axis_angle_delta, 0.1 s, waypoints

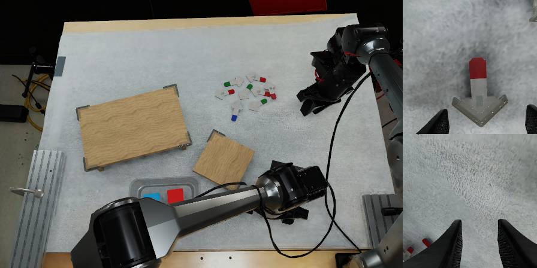R 371 -207 72, -22 31 -92, 30 -88 -37, 29. L 135 -86 31, 1 -2 -100, -28 -96 1, 60. Camera 18 48 837, 36 2 -93, -1 -100 -2

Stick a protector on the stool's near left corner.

right position: 0.0 0.1 0.1; rotation: -0.27 -0.95 -0.18 0.3; gripper: 2.9
left position: -0.1 0.4 -1.1; rotation: 0.96 0.26 0.09 0.5; gripper: 6.0
